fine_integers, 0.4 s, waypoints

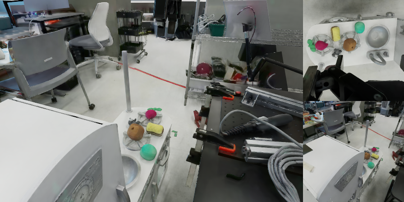R 510 -29 491, 1 13 -99, 3 99 13, 89. Camera 331 515 620, 32 -77 -55, -92 -39 0
51007,-2868,49055,431,31245,2091,8860

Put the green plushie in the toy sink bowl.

57458,-62,29740,287,31462,239,8860
